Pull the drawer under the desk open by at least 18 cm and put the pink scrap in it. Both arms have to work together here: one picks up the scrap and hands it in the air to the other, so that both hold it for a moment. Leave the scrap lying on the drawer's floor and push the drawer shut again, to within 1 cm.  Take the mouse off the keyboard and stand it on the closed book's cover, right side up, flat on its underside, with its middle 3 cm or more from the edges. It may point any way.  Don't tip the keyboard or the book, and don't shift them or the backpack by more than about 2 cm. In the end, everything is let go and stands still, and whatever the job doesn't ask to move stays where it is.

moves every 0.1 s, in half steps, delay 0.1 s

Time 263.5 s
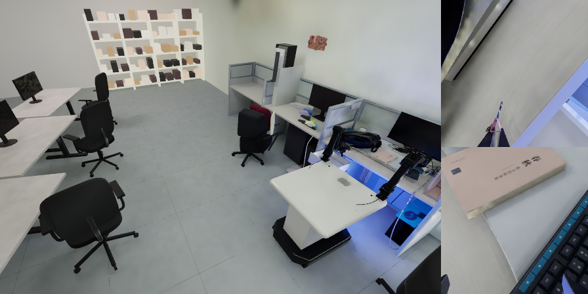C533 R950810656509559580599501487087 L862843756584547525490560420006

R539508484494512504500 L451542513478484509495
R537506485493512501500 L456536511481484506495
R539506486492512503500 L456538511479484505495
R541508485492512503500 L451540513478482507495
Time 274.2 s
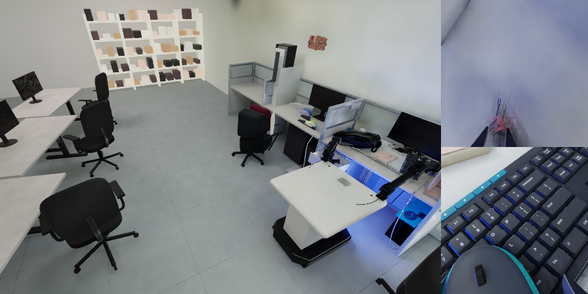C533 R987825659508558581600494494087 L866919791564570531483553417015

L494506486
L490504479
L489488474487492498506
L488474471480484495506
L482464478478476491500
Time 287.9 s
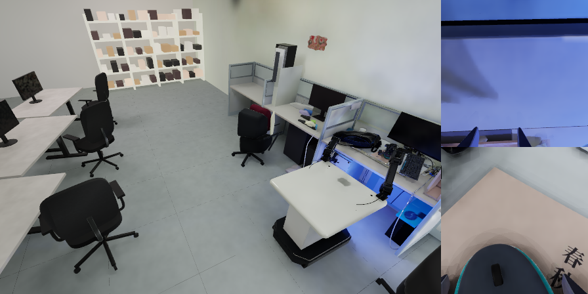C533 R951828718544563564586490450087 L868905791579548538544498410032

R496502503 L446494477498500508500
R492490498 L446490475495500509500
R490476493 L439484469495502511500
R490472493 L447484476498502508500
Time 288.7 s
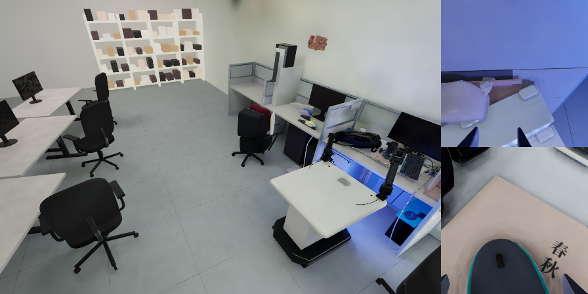C533 R948817714544563564586490450087 L845896781573559536545499411032

R470460444504506500500 L463478477495502509500
R472476436506508501500 L474490480495502506500
R474478435509510500500 L480494481495502506500
R476476436510510498500 L487498487496500504500
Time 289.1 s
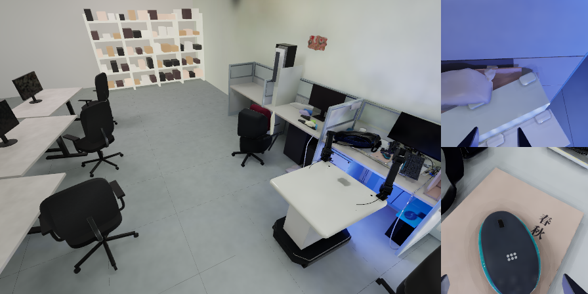C533 R942812701546563563584491447087 L840892778571562535544500410032

R479476435510512498500 L494502490
R480478434510512498500 L495506493
R488484458507508499500 L495506493
R487484460507508499500 L495504493
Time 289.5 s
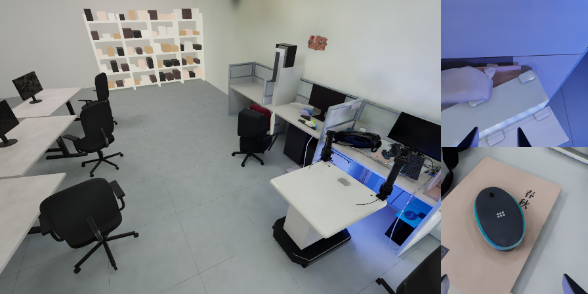C533 R938809689551560562580492441087 L840891778571562535544500410032

R481486445506508501500 L495504493
R475482434507510499500 L495506493
R488484458507508499500 L495506493
R487488460507508499500 L495506493
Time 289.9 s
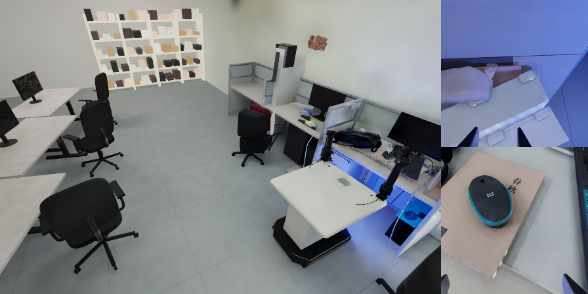C533 R934806679555558560577494436087 L840891778571562535544500410032

R479490444506508501500 L495506493
R476484432507510499500 L495506493
R488486458507508499500 L495506493
R485490459506508501500 L495504493
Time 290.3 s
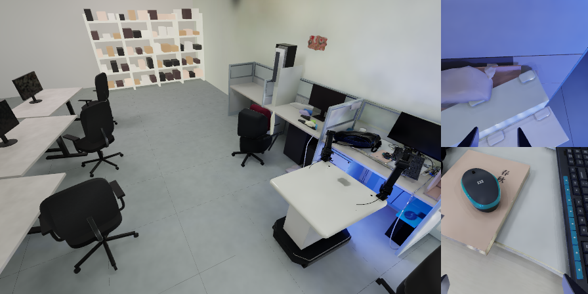C533 R930804668559555559573495432087 L839891778570562534544500410032

R479492444506508501500 L496504494
R476488436504510500500 L499502497
R484494456504508502500
R487500464501506503500
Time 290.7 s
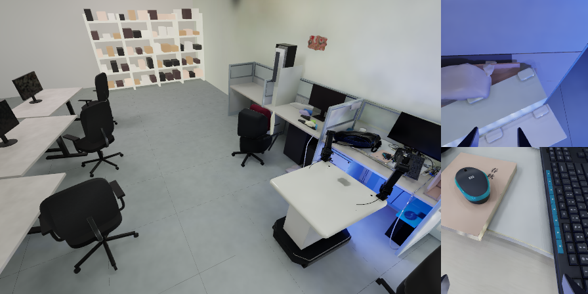C533 R926801658562553558569497428087 L839892777570563534544499410032

R487502464501506503500
R489500465502506501500
R489500472
R491502478501504503500
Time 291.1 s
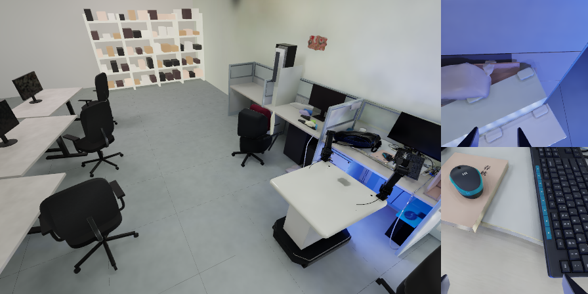C533 R923800652564552557567498426087 L839892777570563534544499410032

R493502483
R495504484
R495504484501502503500
R494504486
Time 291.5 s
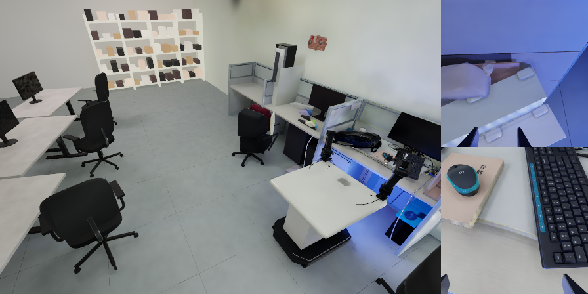C533 R922800649565552556566499425087 L839892777570563534544499410032

R493504487
R495504493501502503500
R496506498
R498506499
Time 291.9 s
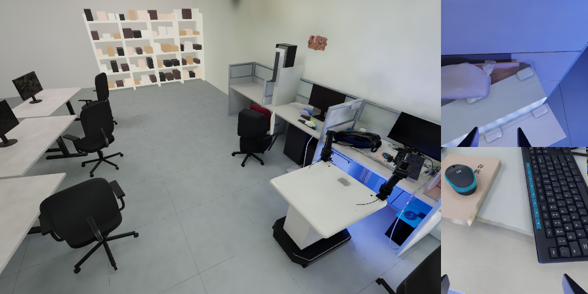C533 R922800647566551555564500424087 L839892777570563534544499410032

R498506499
R498504499
R499504502
R499504502
R499504502
R499504502
R499506502
R499504502
hold
